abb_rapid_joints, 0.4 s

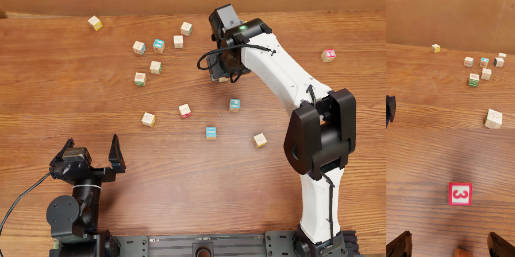R joints 22 130 112 -58 4 11, 475 -69 99, 28 4 -96, 20 -98 2, 63. L joints 6 2 1 -5 3 -4, 245 260 186, 99 3 -11, 3 -100 8, 96. Camera 66 34 790, 32 -1 -95, -3 -100 0
T_ROB_R: MoveAbsJ [22.1,129.6,112.2,-58.0,3.9,10.9], vmax, fine, tool0;
T_ROB_R: g_MoveTo 62.8;
T_ROB_L: MoveAbsJ [5.8,1.7,0.6,-5.4,3.4,-4.3], vmax, fine, tool0;
T_ROB_L: g_MoveTo 96.2;

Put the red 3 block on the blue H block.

T_ROB_R: MoveAbsJ [21.2,132.7,114.4,-59.1,2.6,9.7], vmax, fine, tool0;
T_ROB_R: g_MoveTo 63.8;
